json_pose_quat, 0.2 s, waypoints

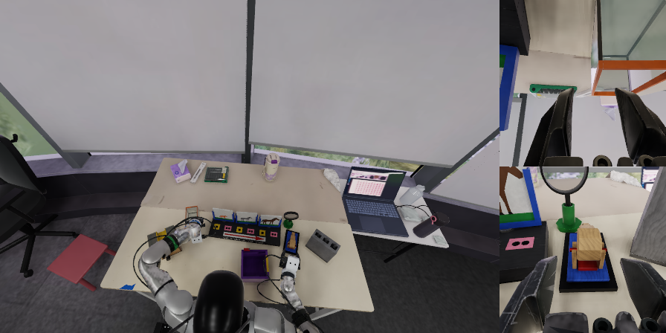R 290 -259 68, 96 -19 -22, -19 -98 0, 54. L 401 217 86, 67 18 -72, -26 96 -1, 35. Camera -56 -62 1019, 67 3 -74, 8 -100 3
{"right": {"position": [0.290, -0.259, 0.068], "rotation": [0.061, 0.778, -0.075, 0.621], "gripper": 0.054}, "left": {"position": [0.401, 0.217, 0.086], "rotation": [0.372, -0.125, 0.919, 0.046], "gripper": 0.035}}

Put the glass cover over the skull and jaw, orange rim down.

{"right": {"position": [0.290, -0.259, 0.067], "rotation": [0.061, 0.778, -0.076, 0.621], "gripper": 0.056}, "left": {"position": [0.404, 0.219, 0.090], "rotation": [0.379, -0.126, 0.916, 0.051], "gripper": 0.034}}
